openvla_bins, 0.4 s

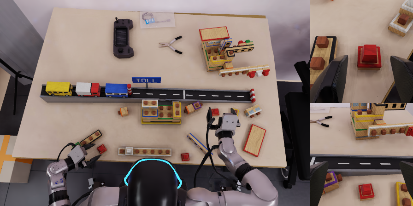R 257 28 885, 4 -81 58, 100 3 -2, 81. L -243 197 936, 71 -30 64, 57 77 -28, 49. Camera 985, 0 -34 -94

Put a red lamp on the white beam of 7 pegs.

128 128 128 128 128 128 255 133 128 138 128 128 128 151
